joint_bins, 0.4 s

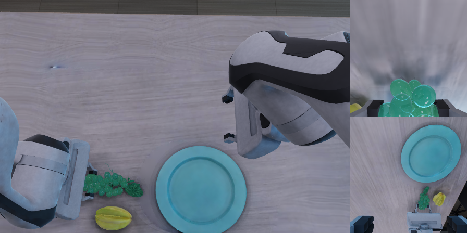R joints 1 9 11 -138 52 139 104, 471 -92 282, -3 54 -84, -100 0 3, 78. L joints 12 44 -5 -134 -73 148 37, 378 244 30, -4 -57 -82, 100 -3 -3, 51. Camera 196 15 925, 39 1 -92, 2 -100 0

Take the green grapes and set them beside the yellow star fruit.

128 128 128 128 128 128 128 255 129 121 131 124 134 124 124 255
